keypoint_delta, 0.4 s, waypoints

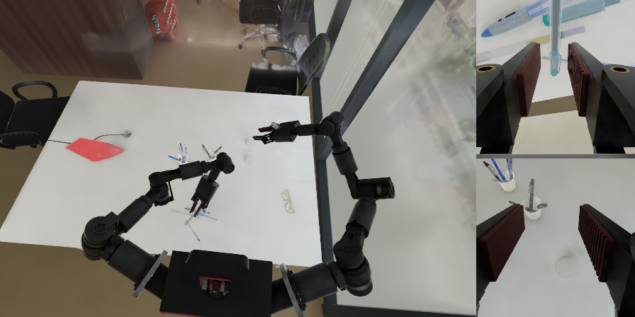R 119 1005 692, -64 67 38, 52 1 86, 47. L -208 1327 400, -43 73 -53, 78 -1 -63, 23. Camera 1367, 2 88 48, 100 -2 0

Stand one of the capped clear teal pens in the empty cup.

R501498502498501496503501503 L498512502504499497497499503
